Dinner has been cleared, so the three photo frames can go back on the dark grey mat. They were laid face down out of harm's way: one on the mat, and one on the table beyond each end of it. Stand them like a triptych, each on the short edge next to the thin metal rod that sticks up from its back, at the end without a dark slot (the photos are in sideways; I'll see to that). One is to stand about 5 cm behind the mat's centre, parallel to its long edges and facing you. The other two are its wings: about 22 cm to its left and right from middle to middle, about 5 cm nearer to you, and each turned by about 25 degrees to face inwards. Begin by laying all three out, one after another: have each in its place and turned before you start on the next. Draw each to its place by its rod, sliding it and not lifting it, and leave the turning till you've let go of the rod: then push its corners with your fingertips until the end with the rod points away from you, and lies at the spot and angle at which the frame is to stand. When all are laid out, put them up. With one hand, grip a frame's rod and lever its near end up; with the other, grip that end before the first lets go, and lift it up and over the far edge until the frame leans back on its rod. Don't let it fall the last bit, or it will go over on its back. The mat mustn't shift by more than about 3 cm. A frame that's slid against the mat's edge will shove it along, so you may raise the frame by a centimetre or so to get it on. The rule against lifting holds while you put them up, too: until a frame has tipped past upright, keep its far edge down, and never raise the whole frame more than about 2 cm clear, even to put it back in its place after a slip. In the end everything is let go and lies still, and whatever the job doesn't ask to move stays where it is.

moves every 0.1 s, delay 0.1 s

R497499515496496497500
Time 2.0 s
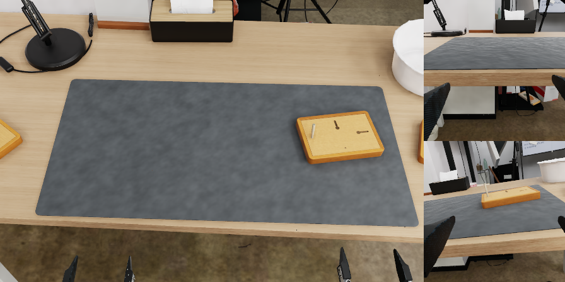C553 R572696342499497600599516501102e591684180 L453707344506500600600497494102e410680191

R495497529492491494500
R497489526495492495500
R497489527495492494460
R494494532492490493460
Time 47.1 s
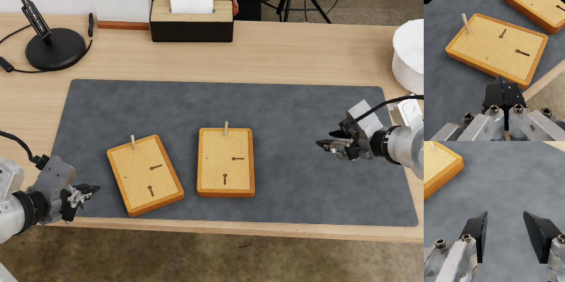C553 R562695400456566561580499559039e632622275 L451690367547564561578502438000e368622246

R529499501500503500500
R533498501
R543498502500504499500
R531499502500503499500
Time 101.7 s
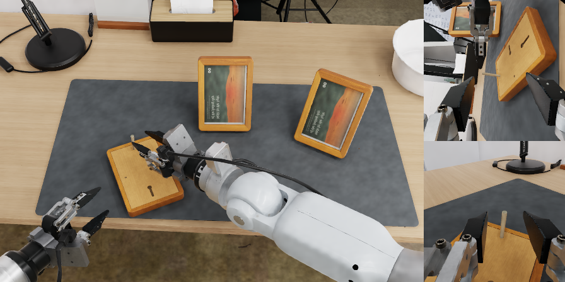C553 R462694401426521564565502576039e590661300 L453692364556522580510594466056e369611253

R492512511
R492510512
R490511510
R493509507
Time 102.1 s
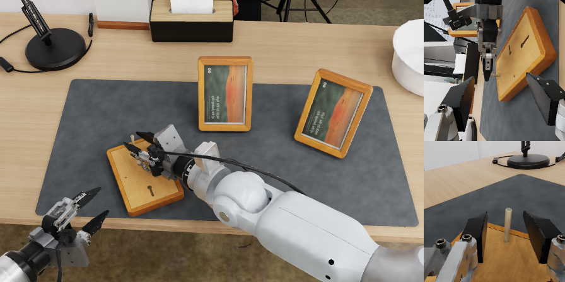C553 R457699405426520564566506575039e583663302 L453692364556522580510594466056e369611253

R497506505500500500491
R498504503500500500491
R499502502500500500464
R499501501500500500469
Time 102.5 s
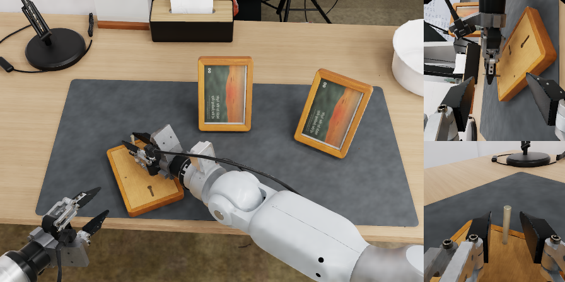C553 R455701406426521564566506575026e580664302 L453692364556522580510594466056e369611253

R500500500500500500481
hold
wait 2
R499501502493500497496
R498501505486500494496
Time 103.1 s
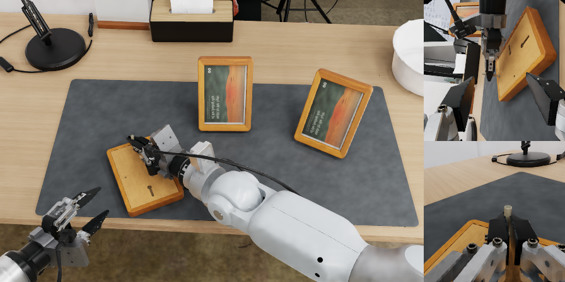C553 R455701407426522564566507575006e579663303 L453692364556522580510594466056e369611253

R497501506483500492496
R497501507483500492496
R498501507484500492496
R498502507484500493496
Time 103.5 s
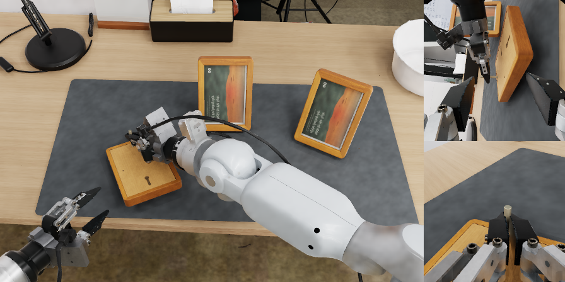C553 R454702409429543556567518572006e575656307 L453692364556522580510594466056e369611253

R499501505490500496496
R500501503497500498496
hold
hold
